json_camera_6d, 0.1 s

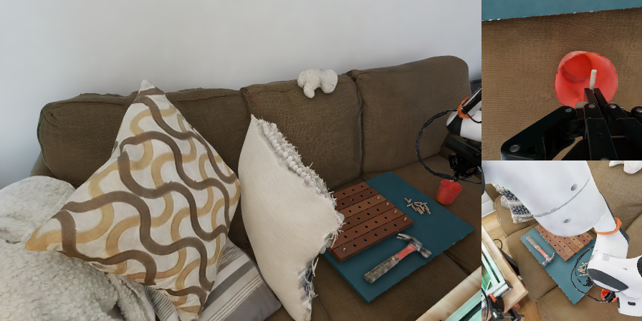R 866 71 1213, -5 79 61, -42 -57 71, 4. Camera 880, 5 -80 -60
{"arm": {"position": [0.866, 0.071, 1.213], "rotation": [-0.904, 0.220, -0.366, -0.424, -0.566, 0.707], "gripper": 0.004}}

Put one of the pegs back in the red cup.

{"arm": {"position": [0.867, 0.075, 1.215], "rotation": [-0.901, 0.226, -0.370, -0.430, -0.562, 0.706], "gripper": 0.000}}
